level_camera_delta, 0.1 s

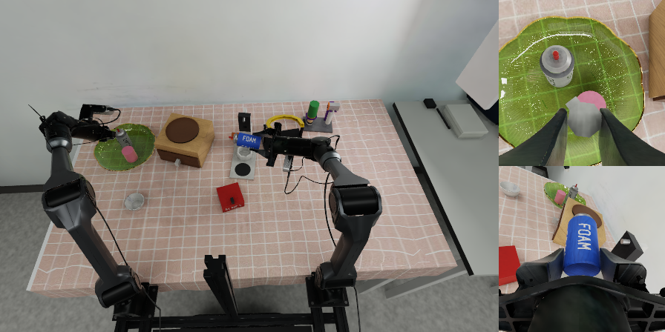R 23 735 584, -86 35 38, 20 -46 87, 46. L -507 778 650, 16 84 52, 98 -8 -18, 22. Camera 950, 0 83 55, 100 0 0

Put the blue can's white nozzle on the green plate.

R500500500500500500488 L476551520499502505487
